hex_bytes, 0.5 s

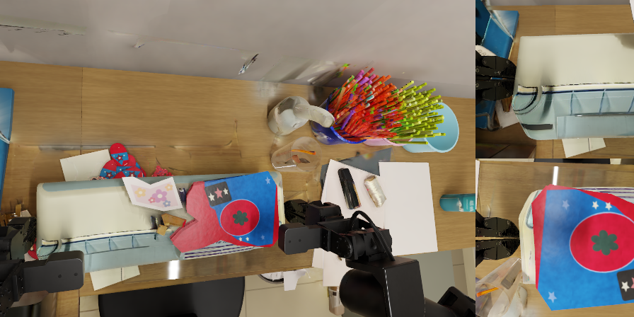R 376 722 -12, -9 97 23, -8 -24 97, 0. L -166 722 -42, 6 95 32, 5 32 -95, 0. Camera 842, 32 94 13, 95 -32 0

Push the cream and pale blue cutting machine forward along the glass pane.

849804819800800800FF383D83181A7DE7F3800FFF
